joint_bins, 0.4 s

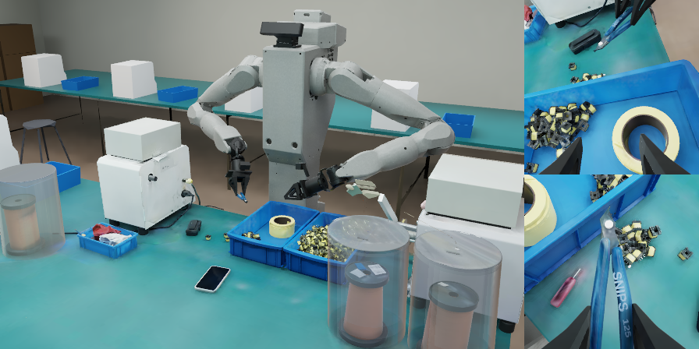R joints 26 -56 32 139 -27 -41 -15, 278 -119 139, 54 40 -74, 70 -70 14, 31. L joints -14 65 -25 -126 11 -2 40, 310 124 185, 10 -85 -51, -96 5 -27, 46. Camera 1926 870 923, -83 -44 -34, -47 88 0

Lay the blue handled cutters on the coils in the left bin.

69 134 174 121 163 117 176 0 128 128 128 128 127 127 128 130
